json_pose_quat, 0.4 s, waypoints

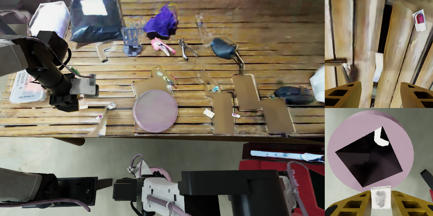R 1 28 364, -1 -2 -100, 64 -76 1, 18. L 287 291 533, -3 2 -100, -99 -14 3, 41. Camera 49 1 1037, 37 -2 -93, -3 -100 1
{"right": {"position": [0.001, 0.028, 0.364], "rotation": [0.008, 0.939, 0.343, -0.009], "gripper": 0.018}, "left": {"position": [0.287, 0.291, 0.533], "rotation": [0.003, 0.753, -0.657, -0.016], "gripper": 0.041}}

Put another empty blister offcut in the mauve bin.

{"right": {"position": [-0.015, 0.037, 0.319], "rotation": [0.011, 0.931, 0.364, -0.005], "gripper": 0.015}, "left": {"position": [0.291, 0.292, 0.535], "rotation": [0.003, 0.750, -0.662, -0.009]}}
